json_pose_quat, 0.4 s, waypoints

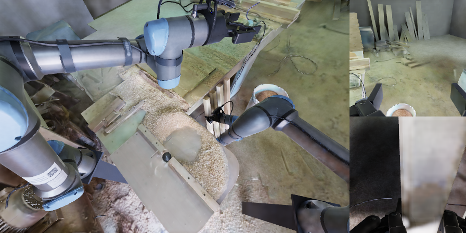R 614 -84 -349, 42 67 -61, 85 -53 0, 39. L 474 -148 469, 60 -78 -18, -79 -61 0, 87. Camera -21 -56 716, 47 21 -86, 22 -97 -11
{"right": {"position": [0.614, -0.084, -0.349], "rotation": [0.215, -0.786, -0.434, -0.385], "gripper": 0.039}, "left": {"position": [0.474, -0.148, 0.469], "rotation": [0.282, 0.688, -0.340, 0.576], "gripper": 0.087}}

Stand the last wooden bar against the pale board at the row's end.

{"right": {"rotation": [0.215, -0.786, -0.434, -0.384], "gripper": 0.023}, "left": {"position": [0.475, -0.148, 0.469], "rotation": [0.281, 0.688, -0.340, 0.576]}}
